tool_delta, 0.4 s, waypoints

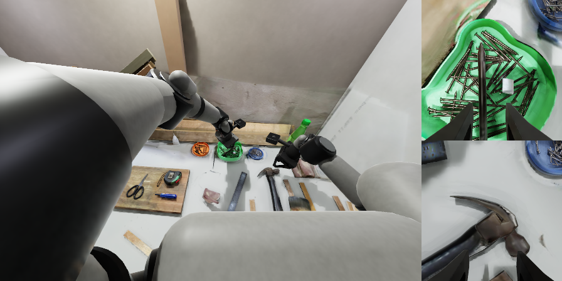R 284 504 356, -25 95 20, 62 0 79, 34. L 100 536 488, 35 91 23, 58 -1 -82, 24. Base. Camera 612, 0 72 70, 100 0 0

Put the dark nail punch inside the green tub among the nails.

R500500500500500500501 L534495436502501500501 B500500500
